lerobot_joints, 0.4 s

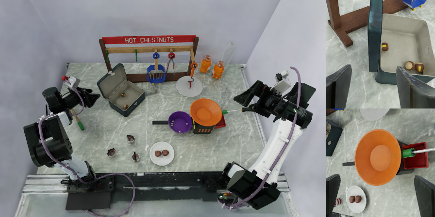R joints -37 61 74 -62 -44 0, 247 -340 308, 80 28 -54, -6 -85 -52, 88. L joints 23 92 40 33 60 6, 398 322 158, 79 -60 -14, -58 -80 16, 54. Camera -175 17 953, 52 -4 -85, -2 -100 3
{"right_j1.pos": -36.7, "right_j2.pos": 60.8, "right_j3.pos": 74.5, "right_j4.pos": -62.2, "right_j5.pos": -44.4, "right_j6.pos": 0.3, "right_grip.pos": 99, "left_j1.pos": 23.2, "left_j2.pos": 91.8, "left_j3.pos": 40.4, "left_j4.pos": 32.7, "left_j5.pos": 60.3, "left_j6.pos": 6.4, "left_grip.pos": 61}

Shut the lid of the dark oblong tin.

{"right_j1.pos": -36.7, "right_j2.pos": 60.8, "right_j3.pos": 74.5, "right_j4.pos": -62.2, "right_j5.pos": -44.4, "right_j6.pos": 0.3, "right_grip.pos": 100, "left_j1.pos": 24.1, "left_j2.pos": 94.5, "left_j3.pos": 41.8, "left_j4.pos": 33.4, "left_j5.pos": 63.0, "left_j6.pos": 6.9, "left_grip.pos": 61}
